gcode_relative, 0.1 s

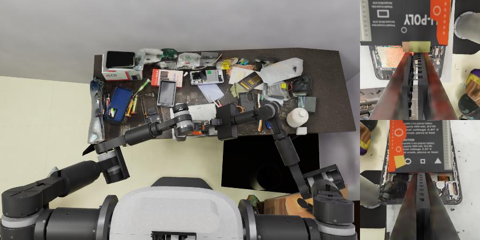R 411 -117 34, -2 71 -71, 100 4 1, 0. L 397 5 48, 2 0 -100, -100 -4 -2, 4. Camera 60 -14 1280, 29 2 -96, 3 -100 -1

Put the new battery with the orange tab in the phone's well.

T2 G91 G1 X-0.8 Y-1.0 Z-1.4 A0.0 B0.0 C0.0 S0.0
